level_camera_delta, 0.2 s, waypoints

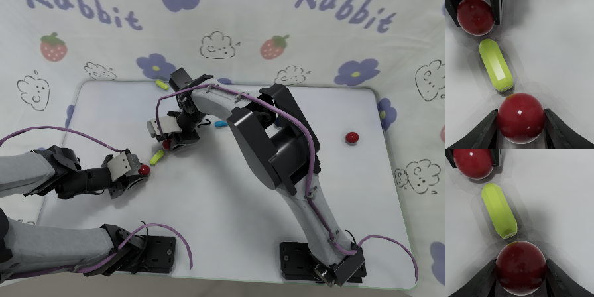R -174 588 226, -62 71 -34, -47 2 88, 34. L -252 583 135, 63 71 33, 47 -1 -88, 34. Camera 606, -2 94 33, 100 2 0

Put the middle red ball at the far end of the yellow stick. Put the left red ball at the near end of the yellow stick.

R500499502501500500487 L500500500500500500487
